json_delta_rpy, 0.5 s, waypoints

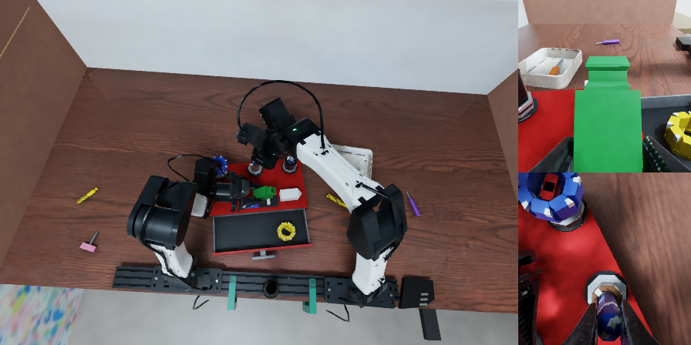R 357 77 164, 15 47 -87, 95 -30 0, 14. L 256 53 103, 6 -99 -14, -100 -6 0, 30. Camera -15 52 931, 38 1 -92, 7 -100 1

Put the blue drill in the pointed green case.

{"right": {"position": {"x": 2.7, "y": 1.5, "z": 44.8}, "rotation": {"roll": 1.2, "pitch": -1.0, "yaw": 0.1}, "grip": 0.00}, "left": {"position": {"x": -0.1, "y": 0.0, "z": 0.2}, "grip": 0.00}}
